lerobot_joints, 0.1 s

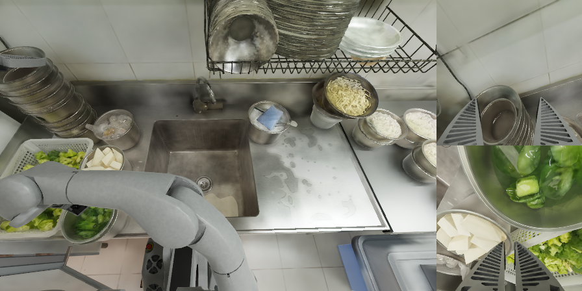R joints 89 15 -95 -73 0 42 57, 368 335 124, 44 35 -82, -72 69 -9, 18. L joints -127 29 156 -66 -114 60 -14, 629 403 458, 86 15 -49, -6 -92 -38, 118. Camera 133 -171 755, 51 -2 -86, -2 -100 1
{"right_j1.pos": 88.7, "right_j2.pos": 14.7, "right_j3.pos": -94.8, "right_j4.pos": -72.9, "right_j5.pos": -0.1, "right_j6.pos": 41.6, "right_j7.pos": 56.8, "right_grip.pos": 15, "left_j1.pos": -127.1, "left_j2.pos": 28.6, "left_j3.pos": 156.0, "left_j4.pos": -66.1, "left_j5.pos": -114.1, "left_j6.pos": 60.4, "left_j7.pos": -14.0, "left_grip.pos": 98}

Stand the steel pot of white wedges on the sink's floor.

{"right_j1.pos": 87.3, "right_j2.pos": 15.9, "right_j3.pos": -95.7, "right_j4.pos": -72.1, "right_j5.pos": -1.8, "right_j6.pos": 41.0, "right_j7.pos": 55.5, "right_grip.pos": 15, "left_j1.pos": -127.1, "left_j2.pos": 28.6, "left_j3.pos": 156.0, "left_j4.pos": -66.1, "left_j5.pos": -114.1, "left_j6.pos": 60.4, "left_j7.pos": -14.0, "left_grip.pos": 100}
